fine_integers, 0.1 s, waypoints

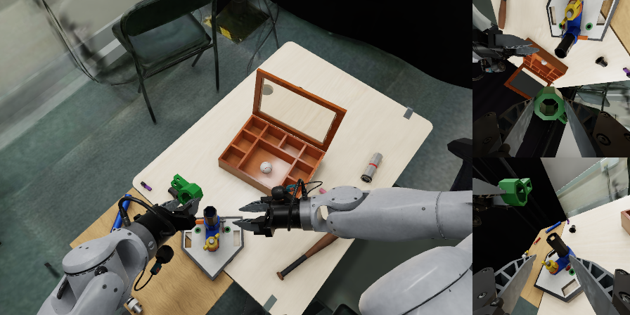R 308 -150 128, 53 77 -36, 54 -63 -56, 53. L 368 -52 237, 40 -74 -54, 57 67 -48, 44. Camera 91 -19 902, 41 -23 -88, -48 -88 0
30824,-14994,12761,-20500,-3408,-9871,5314,36751,-5156,23715,5209,22519,-9356,4367

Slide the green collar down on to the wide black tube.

30826,-14996,12759,-20475,-3382,-9795,5305,37202,-6339,24149,4586,23124,-9051,0
